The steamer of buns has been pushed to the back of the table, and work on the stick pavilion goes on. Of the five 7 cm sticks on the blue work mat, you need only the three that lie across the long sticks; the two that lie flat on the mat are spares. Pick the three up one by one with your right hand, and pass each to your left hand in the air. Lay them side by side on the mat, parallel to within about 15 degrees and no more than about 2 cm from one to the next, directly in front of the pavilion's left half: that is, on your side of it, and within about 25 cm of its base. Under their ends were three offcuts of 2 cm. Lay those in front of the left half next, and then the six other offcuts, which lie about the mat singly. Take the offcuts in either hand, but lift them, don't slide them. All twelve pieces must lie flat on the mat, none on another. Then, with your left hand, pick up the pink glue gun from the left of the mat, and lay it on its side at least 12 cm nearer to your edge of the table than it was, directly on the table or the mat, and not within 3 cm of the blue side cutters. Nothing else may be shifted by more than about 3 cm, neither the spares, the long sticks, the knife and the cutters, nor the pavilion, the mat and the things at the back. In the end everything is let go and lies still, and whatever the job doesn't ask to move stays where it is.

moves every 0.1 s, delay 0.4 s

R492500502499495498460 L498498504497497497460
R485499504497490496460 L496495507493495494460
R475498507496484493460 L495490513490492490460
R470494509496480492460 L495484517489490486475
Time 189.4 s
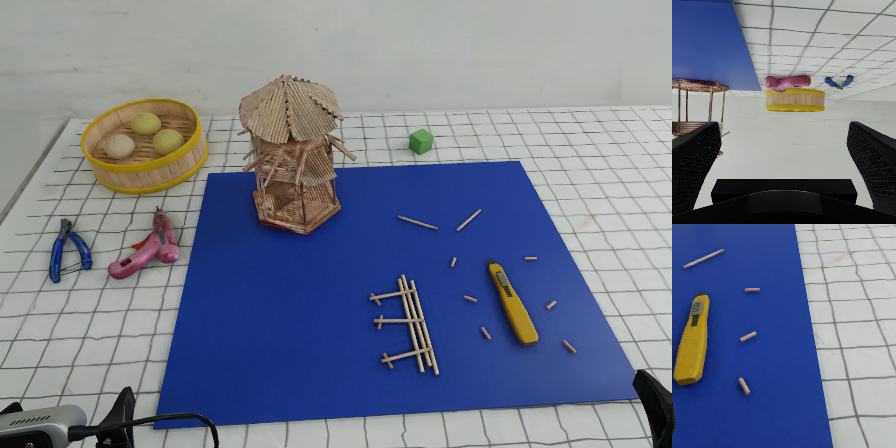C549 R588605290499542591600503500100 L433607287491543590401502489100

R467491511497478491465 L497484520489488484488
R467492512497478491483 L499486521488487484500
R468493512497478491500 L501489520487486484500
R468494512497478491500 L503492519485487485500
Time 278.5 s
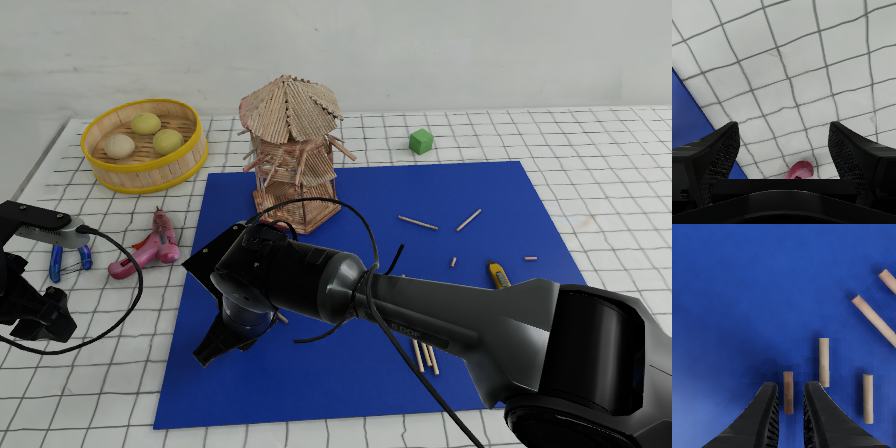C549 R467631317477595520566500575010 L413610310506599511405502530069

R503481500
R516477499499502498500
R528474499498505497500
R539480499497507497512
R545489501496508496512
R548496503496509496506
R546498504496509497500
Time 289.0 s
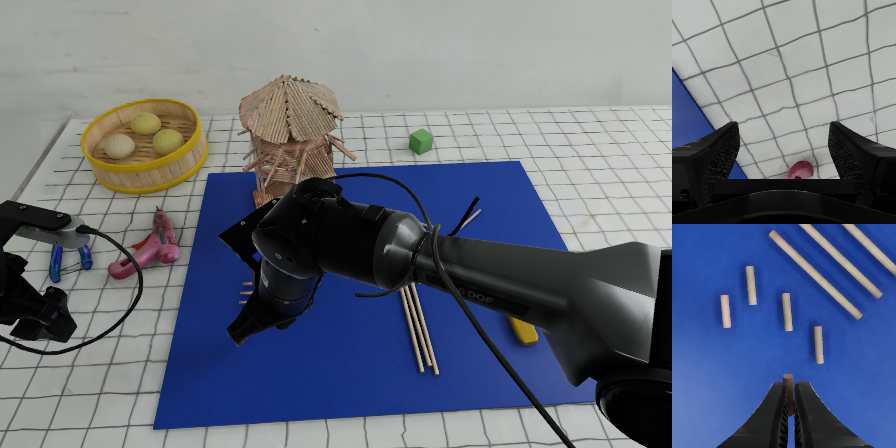C549 R479621317480596518570501572003 L413610310506599511405502530070

R490512501501497501498
R494513501
R496515501
R496516501
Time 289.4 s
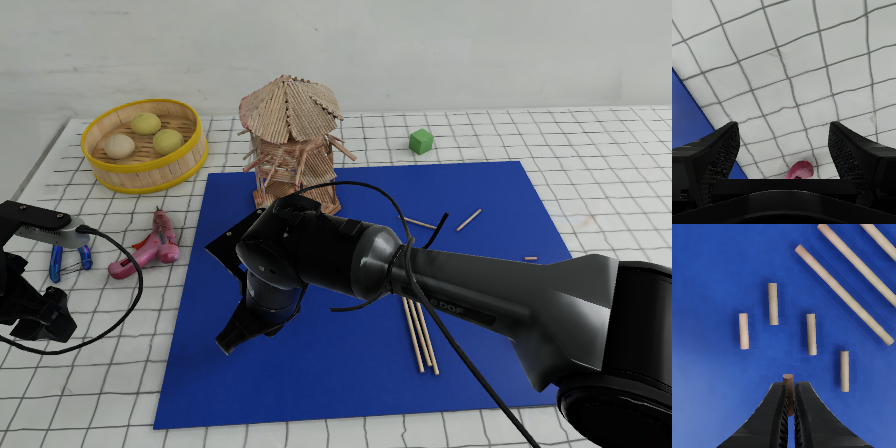C549 R475625317480596517567501574003 L413610310506599511405502530070

R497517500
R498514500
R498512500
R498510500
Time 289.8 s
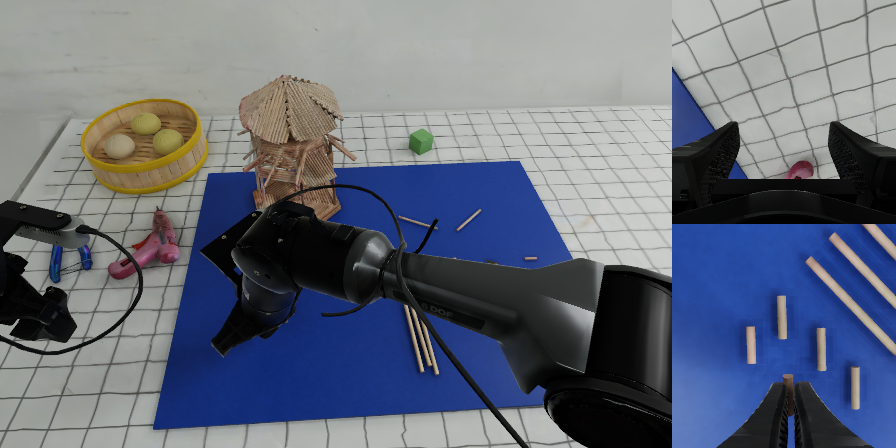C549 R474626317479596518567501575003 L413610310506599511405502530070

R498509500
R499509500
R499509500
R499508500
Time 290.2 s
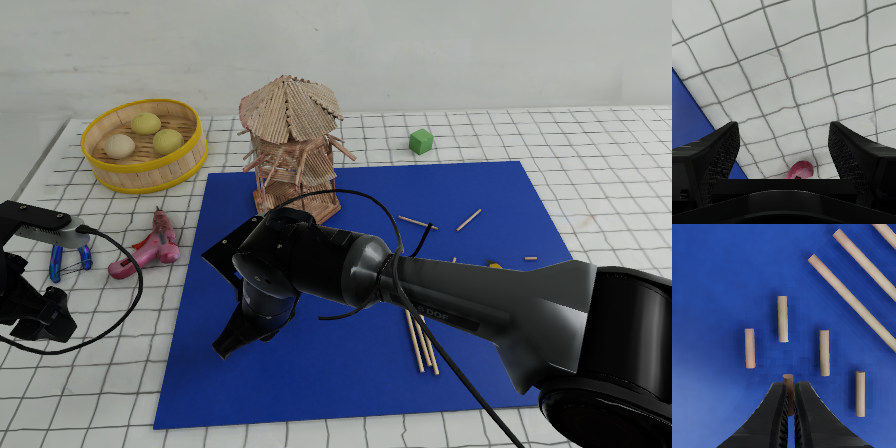C549 R474628317479596518566501575003 L413610310506599511405502530070

R499505500
hold
hold
hold
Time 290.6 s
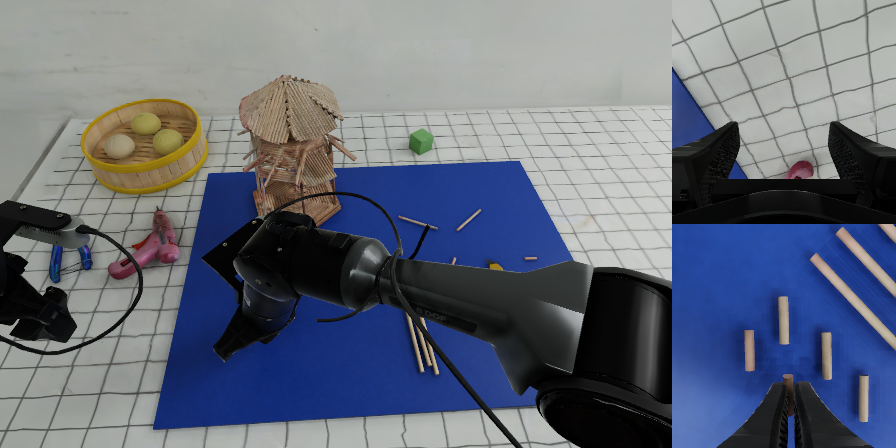C549 R473630317479596518566501575003 L413610310506599511405502530070

hold
R500499500500500500514
R500499500500500500508
hold
hold
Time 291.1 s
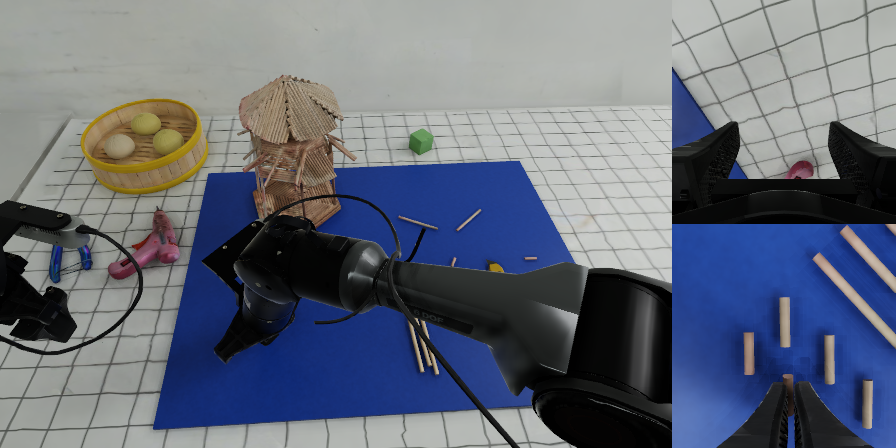C549 R473631317479596518566501575003 L413610310506599511405502530070

hold
hold
hold
R501490500500501500500
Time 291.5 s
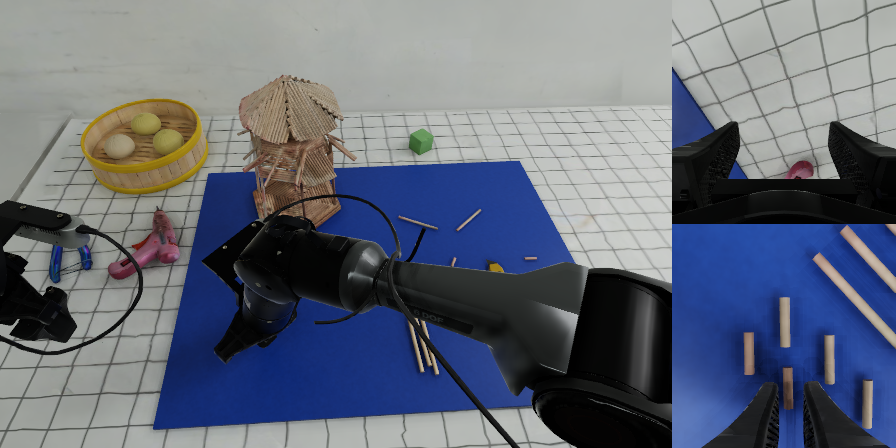C549 R473631317479596518566501576010 L413610310506599511405502530070

R503481500
R515476505499508499500
R526472510498514498500
R536478514497519498512
R544487519495522497512
R547495520495524497506
R548499519494524497500
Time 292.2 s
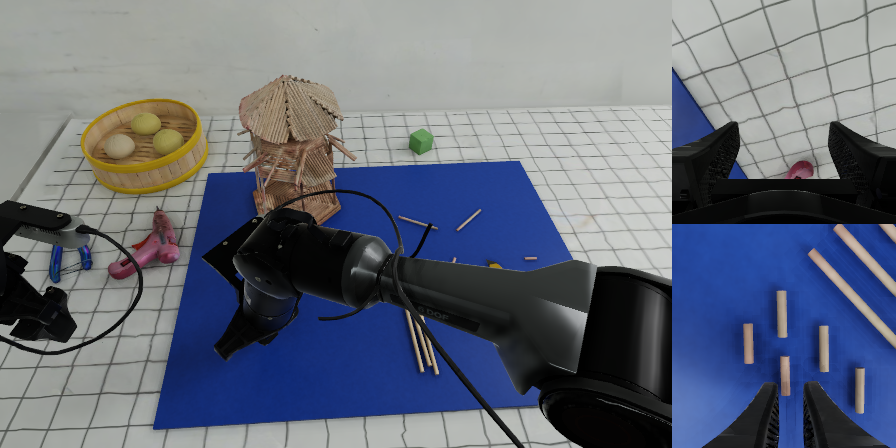C549 R475627317480596517567501574010 L413610310506599511405502530070

R547499517495524498500
R546498517495523498500
R545498517495524499500
R545498517494523499500
